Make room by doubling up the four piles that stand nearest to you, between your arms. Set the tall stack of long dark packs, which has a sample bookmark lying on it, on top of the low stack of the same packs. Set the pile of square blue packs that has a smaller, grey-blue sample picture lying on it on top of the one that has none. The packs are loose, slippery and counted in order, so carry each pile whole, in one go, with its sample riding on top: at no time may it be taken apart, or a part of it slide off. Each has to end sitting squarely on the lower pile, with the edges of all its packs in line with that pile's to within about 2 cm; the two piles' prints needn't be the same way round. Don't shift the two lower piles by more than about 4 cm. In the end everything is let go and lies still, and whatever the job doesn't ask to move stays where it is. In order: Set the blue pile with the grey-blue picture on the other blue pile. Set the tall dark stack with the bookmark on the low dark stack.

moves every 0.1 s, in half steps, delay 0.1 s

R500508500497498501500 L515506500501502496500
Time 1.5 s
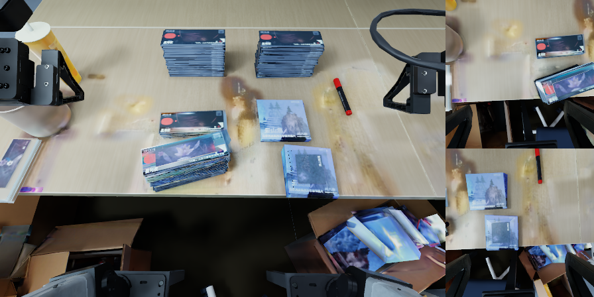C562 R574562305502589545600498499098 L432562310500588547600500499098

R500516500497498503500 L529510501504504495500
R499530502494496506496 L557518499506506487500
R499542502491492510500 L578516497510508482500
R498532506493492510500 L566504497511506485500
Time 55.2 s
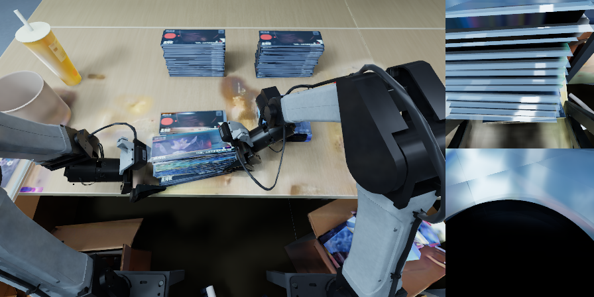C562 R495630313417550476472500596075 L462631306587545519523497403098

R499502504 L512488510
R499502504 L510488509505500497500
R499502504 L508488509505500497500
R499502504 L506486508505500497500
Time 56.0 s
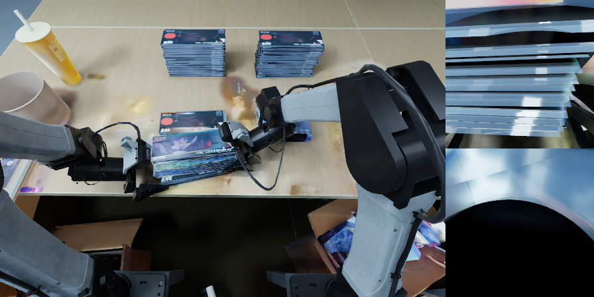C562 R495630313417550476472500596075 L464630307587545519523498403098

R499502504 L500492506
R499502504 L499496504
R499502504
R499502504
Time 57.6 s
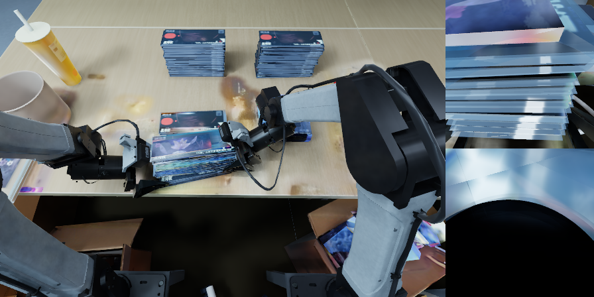C562 R495630313417550476472500596075 L464629307588543521523499403085

R499502504 L503502490500496500493
R499502504 L502502492498496499490
R499502504 L502504494500496500493
R499502504 L503504497500496500473
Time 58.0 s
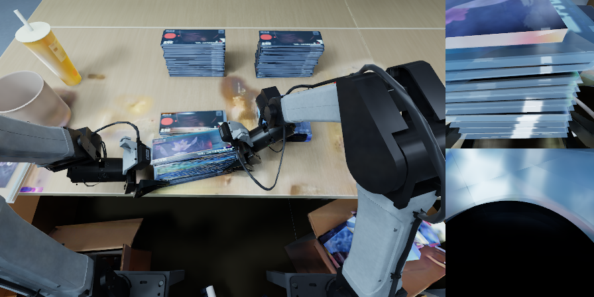C562 R495630313417550476472500596075 L465629306588544521524499403074

R499502504 L503504499500496500475
R499502504 L501504498500496500476
R499502504 L500504500500496500476
R499502504 L500504500500498500477
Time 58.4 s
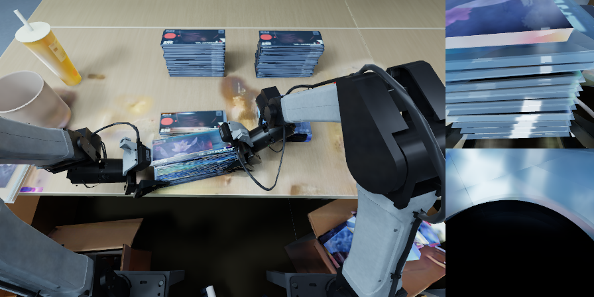C562 R495630313417550476471499596075 L465629306587544522524500403074

R499502504
R499502504
R499502504
R499502504
R499502504
R499502504
R499502504
R499502504
R499502504
R499502504
R499502504
R499502504
R499502504
R499496504 L500498500
R499490504 L500492500
R499476504 L500478500
R499462504 L500464500
R499444504 L502446501
R499428504 L502430501
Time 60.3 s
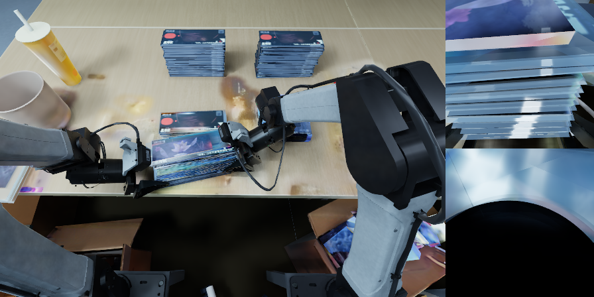C562 R494630312417550475471500596075 L464628305586546522525499403074

R501416509 L503424505502500494490
R502412513 L503422509505500491490
R502422515502502507490 L504432514507500492490
R502430513504502508490 L505442512507500492490
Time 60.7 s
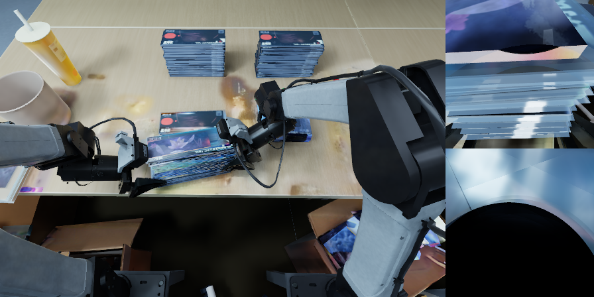C562 R494625312418552474471501596075 L464622305586547521525497403074

R503440511504502508490 L505450510507500492490
R502444513504502508490 L503456511509500492490
R502448515506502508490 L502458515509500492490
R501448517506502508490 L504460516509500492490
